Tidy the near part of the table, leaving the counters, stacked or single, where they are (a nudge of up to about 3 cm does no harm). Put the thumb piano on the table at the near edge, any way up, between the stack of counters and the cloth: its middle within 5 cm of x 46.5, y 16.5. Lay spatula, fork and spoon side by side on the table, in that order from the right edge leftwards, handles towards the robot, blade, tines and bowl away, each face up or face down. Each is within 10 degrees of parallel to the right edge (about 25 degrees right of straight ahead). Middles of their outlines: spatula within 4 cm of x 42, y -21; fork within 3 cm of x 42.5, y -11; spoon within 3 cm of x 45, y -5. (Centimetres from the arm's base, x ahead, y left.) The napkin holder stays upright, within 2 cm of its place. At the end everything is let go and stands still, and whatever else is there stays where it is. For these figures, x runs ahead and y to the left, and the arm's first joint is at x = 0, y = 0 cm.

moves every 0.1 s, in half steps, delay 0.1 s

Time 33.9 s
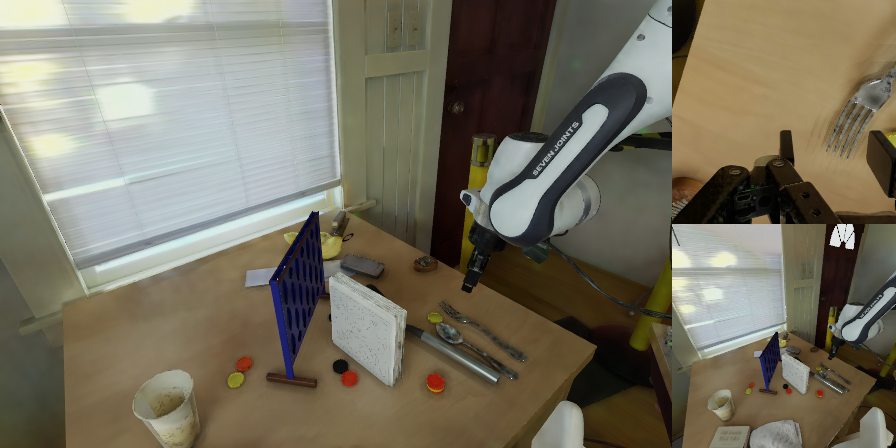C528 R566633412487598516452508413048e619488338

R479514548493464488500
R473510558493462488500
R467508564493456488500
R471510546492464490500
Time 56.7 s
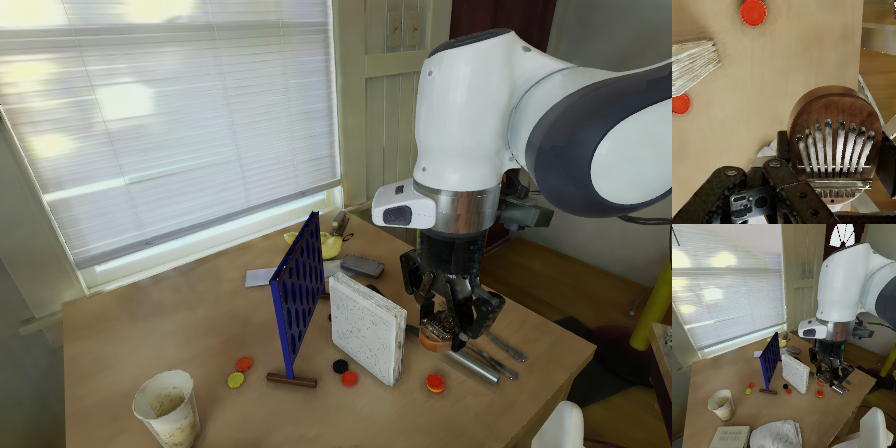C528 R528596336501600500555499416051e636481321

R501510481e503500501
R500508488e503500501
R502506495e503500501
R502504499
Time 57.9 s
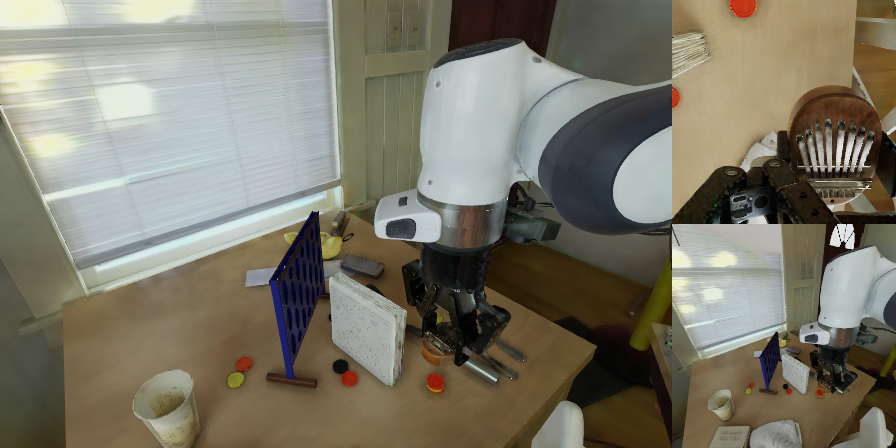C528 R528597333500600500555500417051e636481321

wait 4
R502512499
R502528499
R502558499
R500582500
R498594501
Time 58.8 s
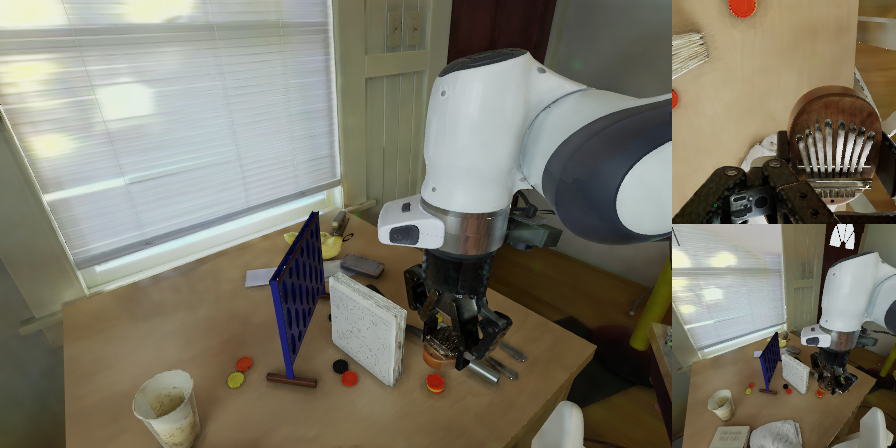C528 R528601333499600500555501416051e635481321

R496606500
R494608501
R492610502
R492588502
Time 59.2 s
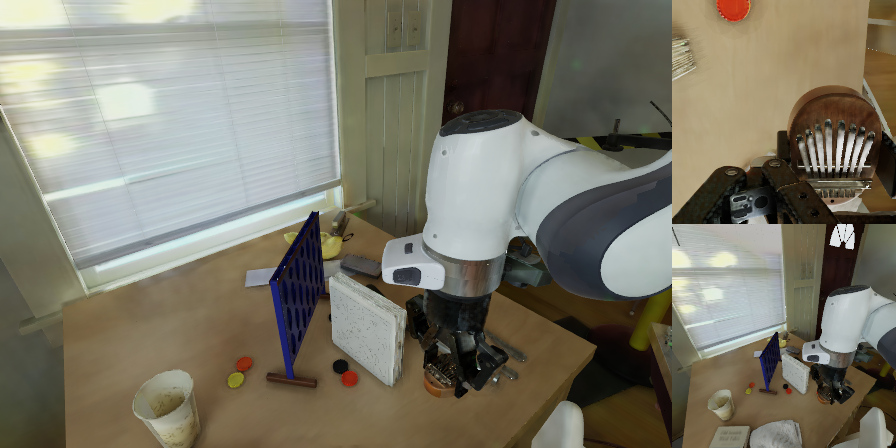C528 R529614333499600500555501417051e628483322

R490588503
R490592503
R490602503
R492586502
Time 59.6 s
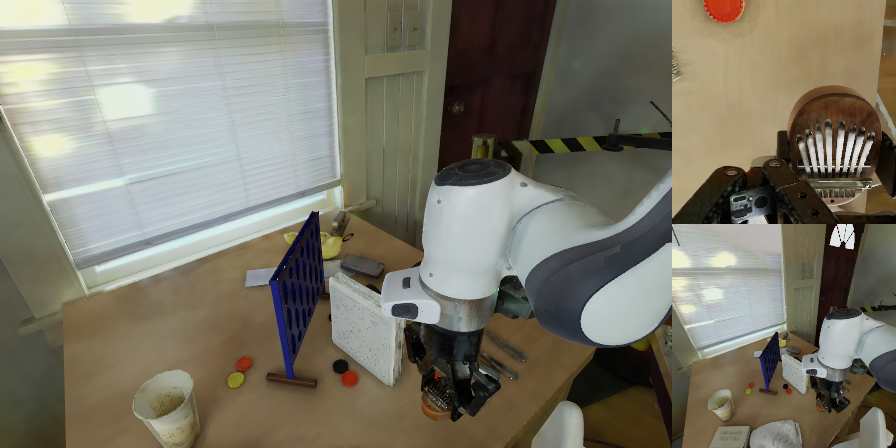C528 R529628333499600500555501417051e619486323

R495586503
R493578504
R491572505
R490566503
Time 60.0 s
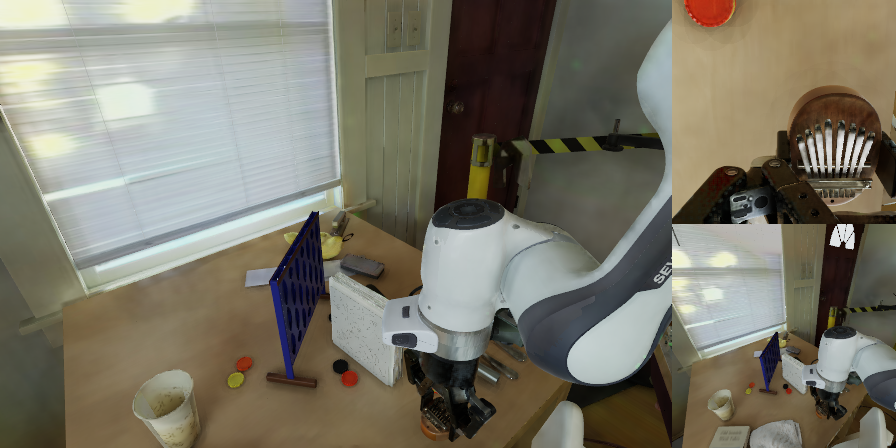C528 R529638332499600500555501417051e611490324

R490558503
R489544504
R489538504
R486534503
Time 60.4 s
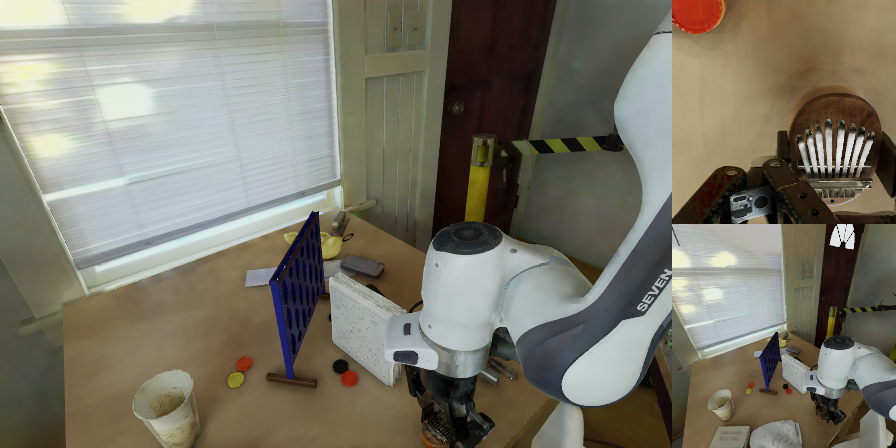C528 R530644332499600500555500417051e607492325

R486534503
R486534503
R484536504
R485532506501500497523
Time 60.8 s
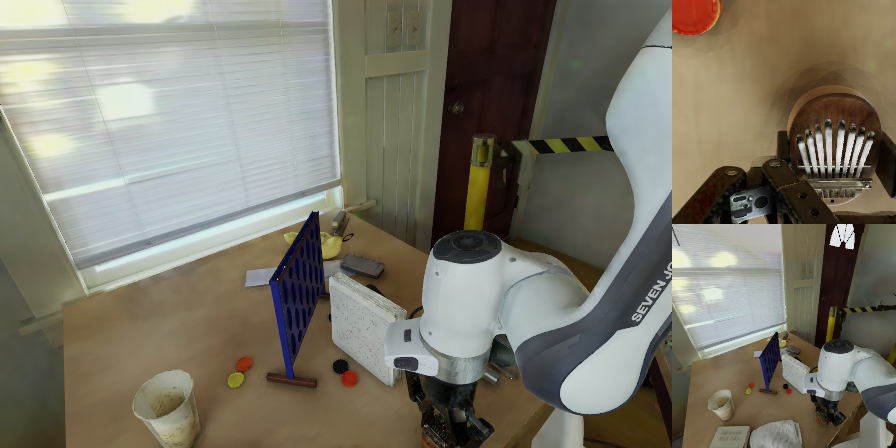C528 R530646332499600500555500417051e605494325

R485530506501500497523
R487526505501500497523
R486522503499502498517
R486518503499502498508
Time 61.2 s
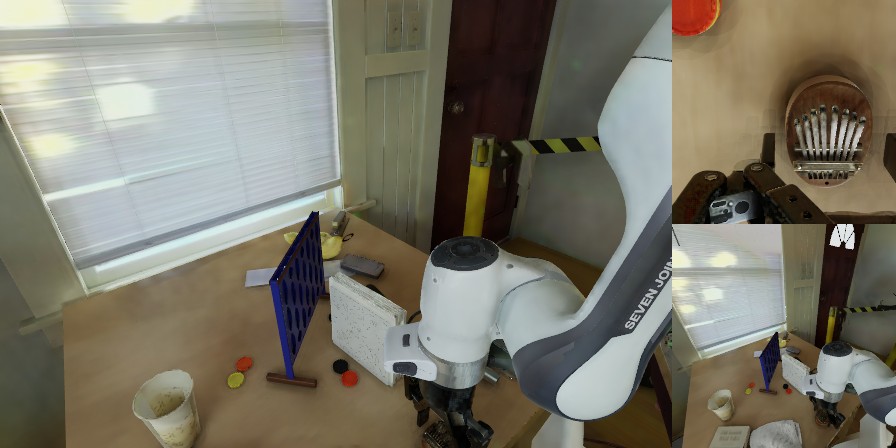C528 R529648332499600500556501417074e604495325

R488518502
R489518504
R489518504
R490516503
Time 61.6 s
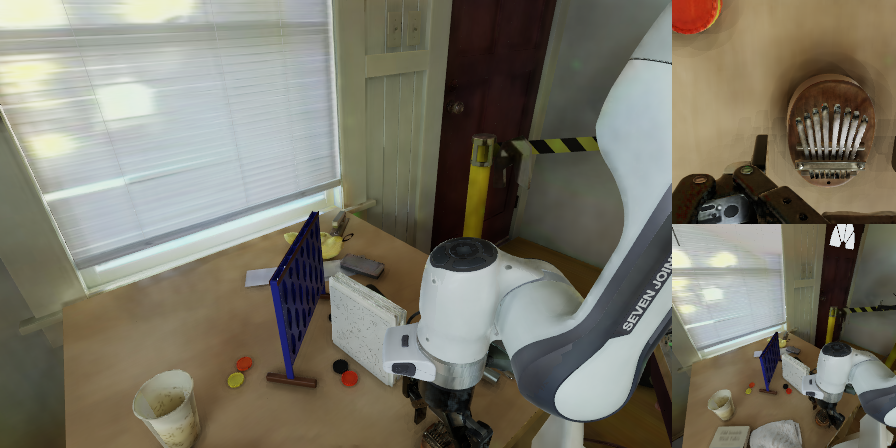C528 R529648333499600500556501417074e603495325

R492512502
R496508502
hold
hold
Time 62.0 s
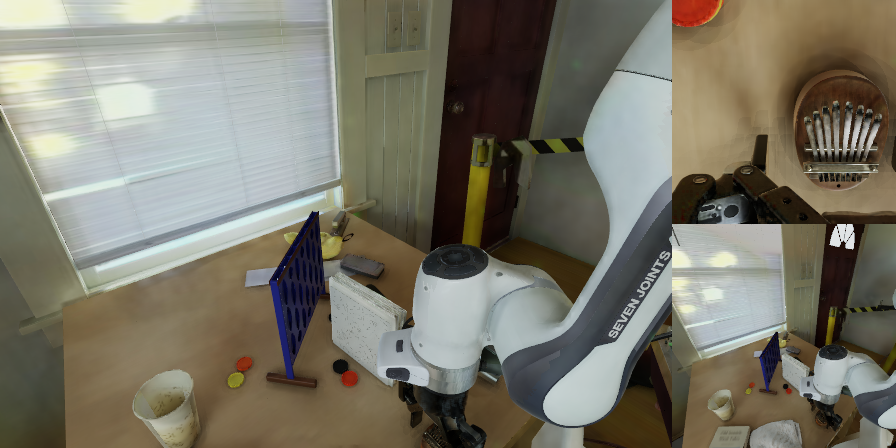C528 R528651333500600500555500417074e601497325

R503494501
R502494499
R504494498
R503494496
R503494496
R503494496
R503494496
R504478498
R504464498
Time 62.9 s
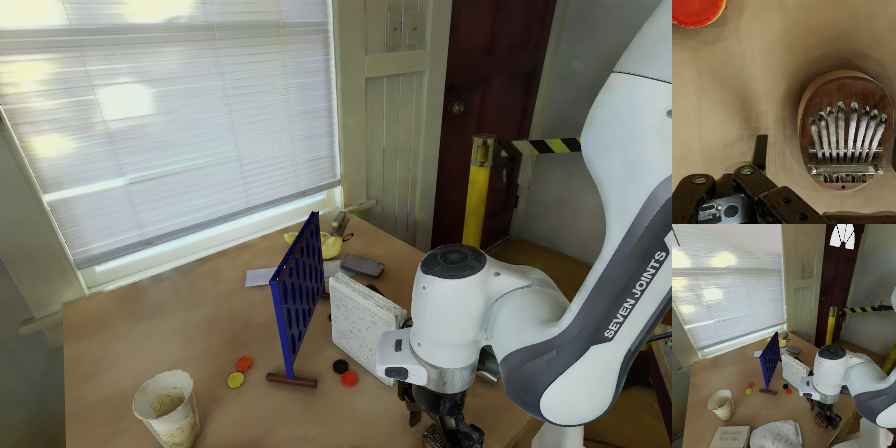C528 R527651333500600500555500416074e601497326

R515428506500506500500
R527398515500512500500
R555388534500528500495
R584392549500540500495
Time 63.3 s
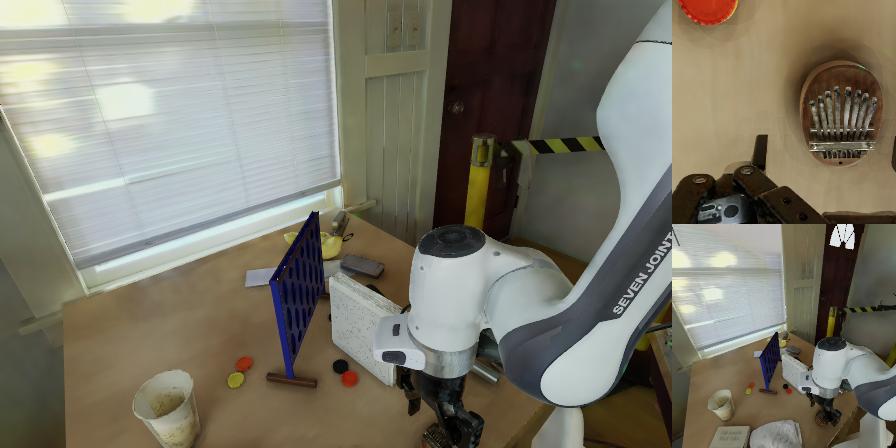C528 R527642334500600500552500415074e607493325

R607402562500550500493
R618410565500554500500
R613420563498556501494
R605424561498556501500
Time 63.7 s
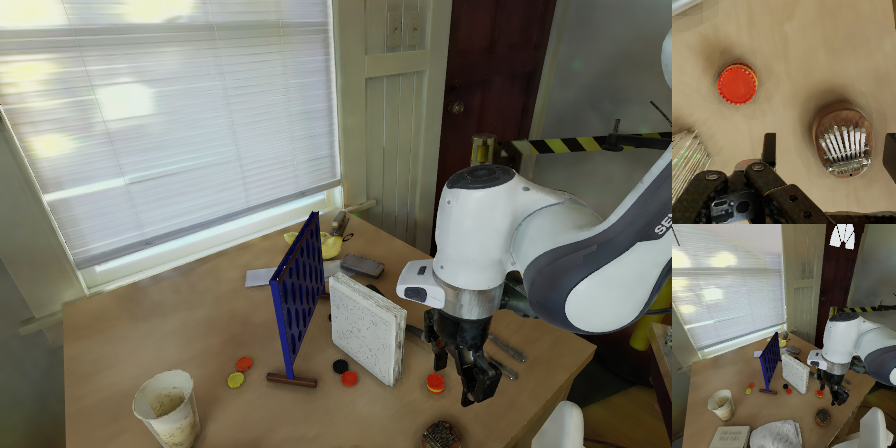C528 R538628344500600500531500405065e623485325

R587436562501556502494
R572446563501556502500
R548464567503554501494
R533476571502554499500
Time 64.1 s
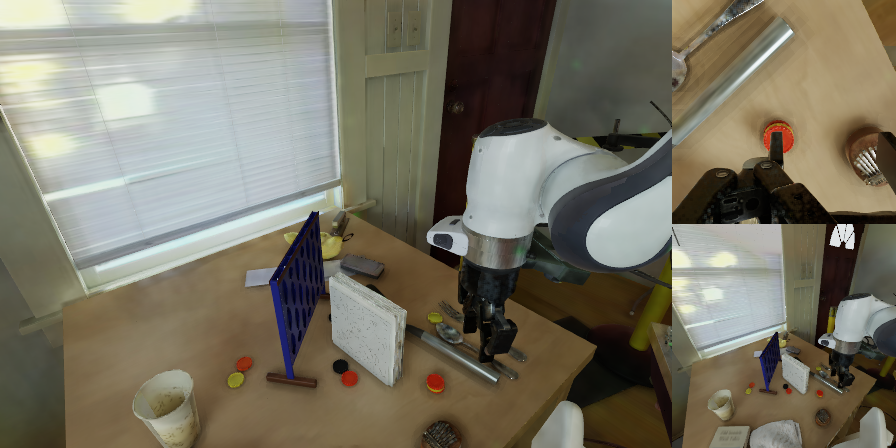C528 R549619354500600499502499400058e637481325

R512494576502554499494
R496506580504554498500
R473518583504554498493
R454530587503552496500
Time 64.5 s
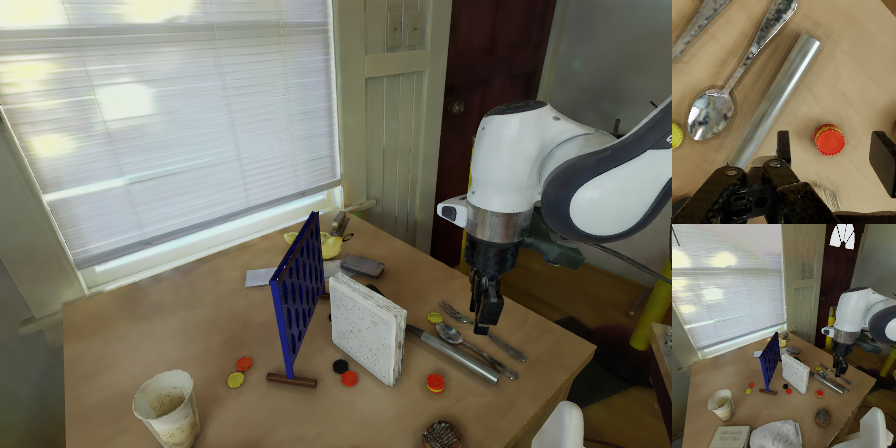C528 R551616366498600499471499404051e638481327

R454534569503538496500
R445544567500536496500
R440550565500538496500
R439548563501536497500
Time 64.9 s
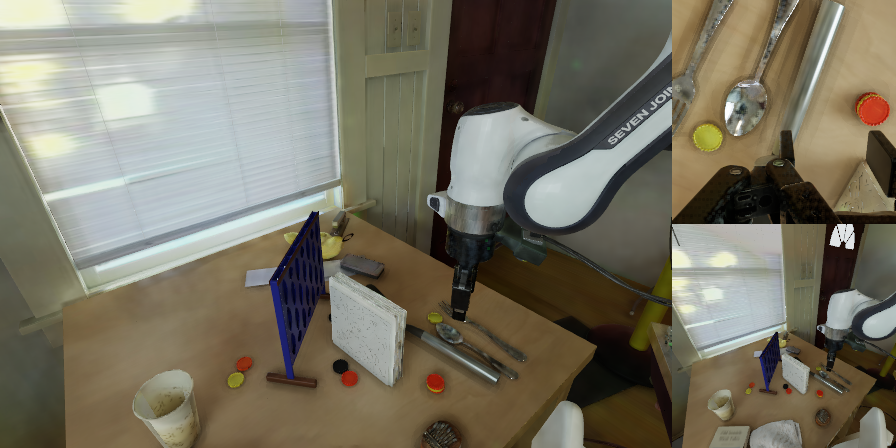C528 R546619374499600500453499412048e631483330

R443546561501534497493
R449542556501528497493
R455538548502524499495
R461534542502520499500
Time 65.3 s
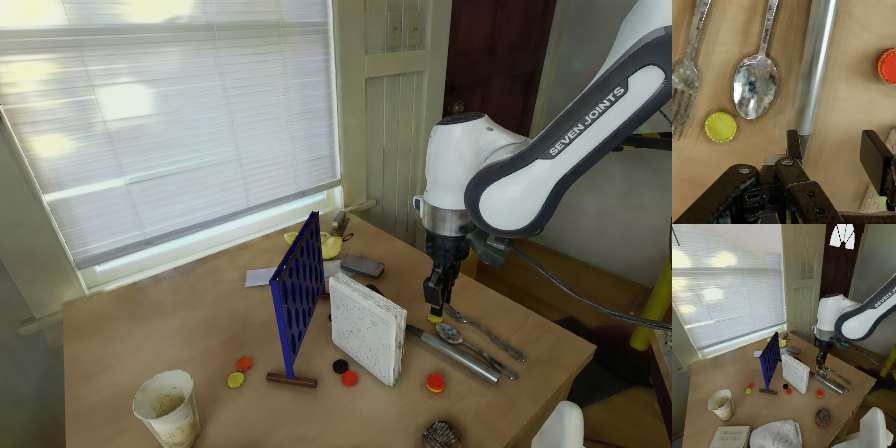C528 R540622381500600499442499419040e623486333

R467528536502518499500
R474524531502514499500
R477522529502512499500
R478522526502512499500
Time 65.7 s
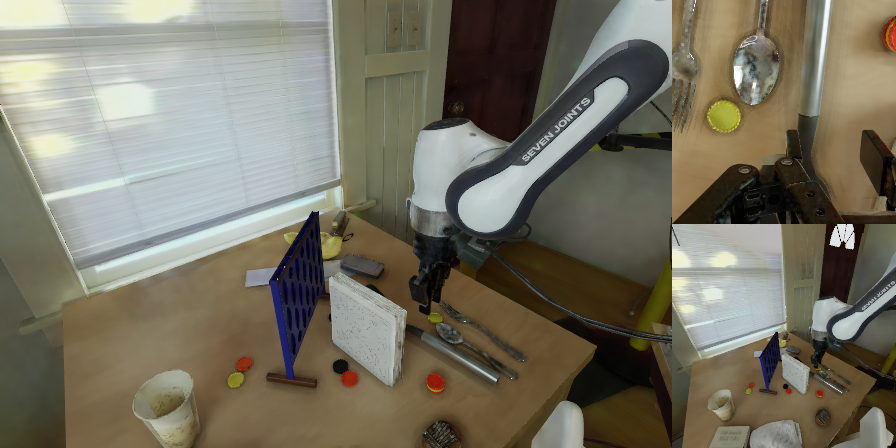C528 R536625385500600500435500424040e617488335

R480522525500512500500
R480524525500512500500
R485522522502510499500
R487520518501506497500
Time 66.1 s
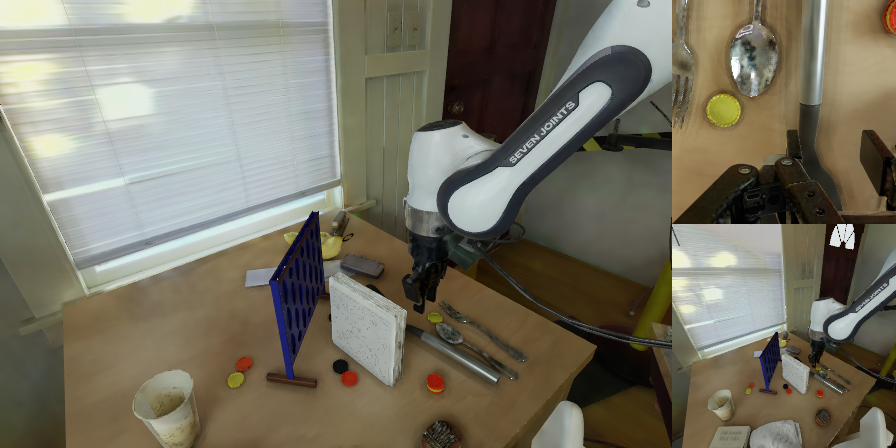C528 R535626386499600500432499427040e616490336

R492516514
R492514511
R494514510
R496514509
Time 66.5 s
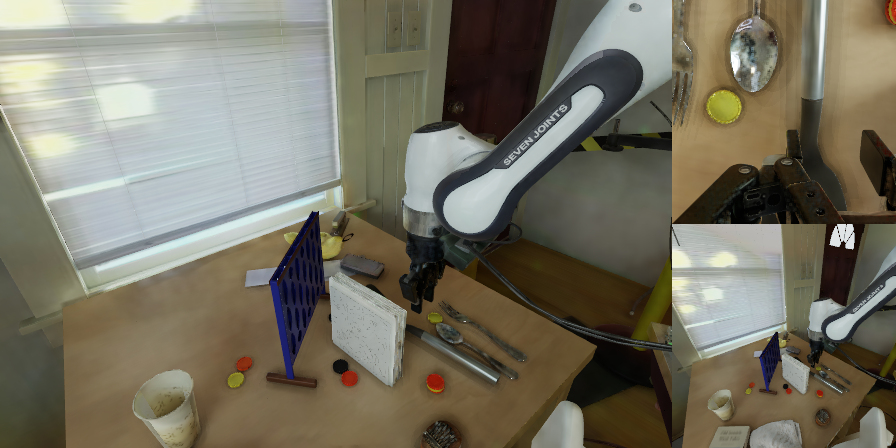C528 R534626387499600500431499427040e614490336

R495512507
R496510505
R496506502
hold
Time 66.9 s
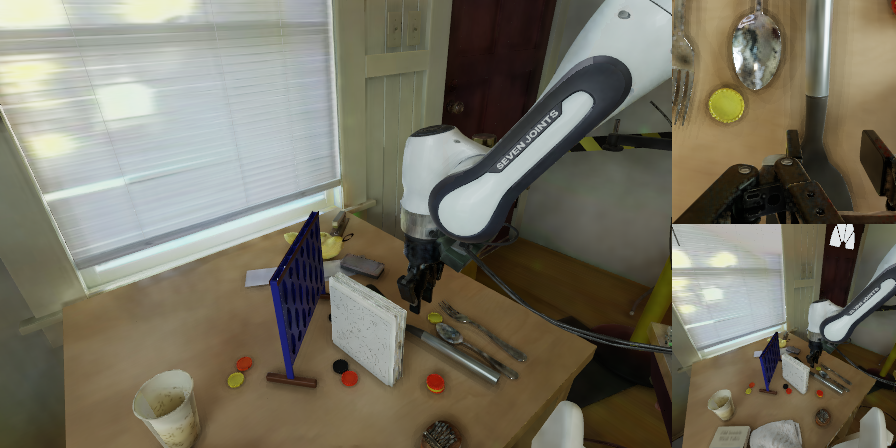C528 R534628389500600500430500428040e613491337

hold
R500496496
R501496497
R504496498
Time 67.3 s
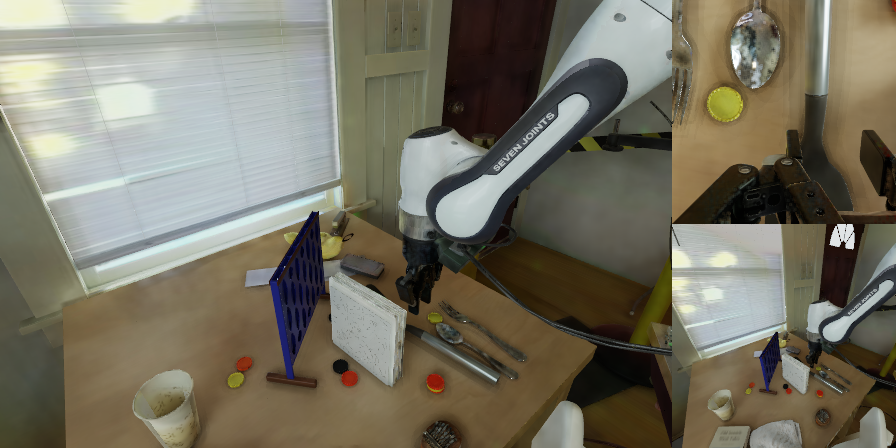C528 R533628388500600500430500428040e612492337

R504496498
R504496498
R504496498
R504496498
R505506497
R504518495
R508544493
R511572491
R509596495
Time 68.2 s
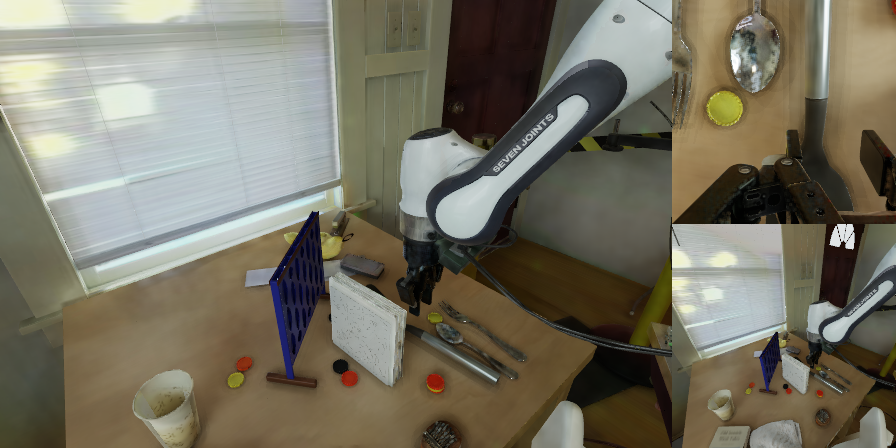C528 R534630388501600499430500429040e611492337

R504612498
R499600498
R496584502502496504500
R494558506502494504500
